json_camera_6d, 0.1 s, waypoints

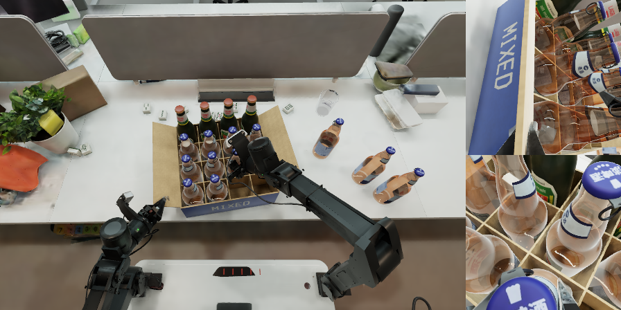R 11 9 817, -52 -18 84, 74 -59 32, 41. L -222 148 767, 40 -55 73, 56 -48 -67, 4. Camera 896, 0 -48 -87
{"right": {"position": [0.011, 0.009, 0.817], "rotation": [-0.438, -0.785, -0.439, 0.737, -0.593, 0.325], "gripper": 0.041}, "left": {"position": [-0.222, 0.148, 0.767], "rotation": [-0.724, -0.680, -0.119, 0.562, -0.480, -0.674], "gripper": 0.004}}

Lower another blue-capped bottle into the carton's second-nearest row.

{"right": {"position": [0.011, 0.012, 0.821], "rotation": [-0.449, -0.790, -0.417, 0.737, -0.592, 0.327], "gripper": 0.054}, "left": {"position": [-0.222, 0.148, 0.767], "rotation": [-0.733, -0.670, -0.123, 0.560, -0.490, -0.668], "gripper": 0.000}}
